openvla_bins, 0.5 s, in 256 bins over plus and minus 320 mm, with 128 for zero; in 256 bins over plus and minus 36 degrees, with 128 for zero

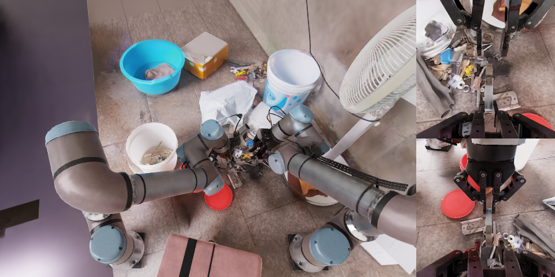R 207 70 1041, -45 52 72, -16 -84 51, 31. L 112 104 1066, 33 45 83, 16 84 -52, 15. Camera 1086, 0 -52 -85

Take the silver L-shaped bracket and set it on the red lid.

128 128 128 128 128 128 94 128 128 128 128 128 128 0
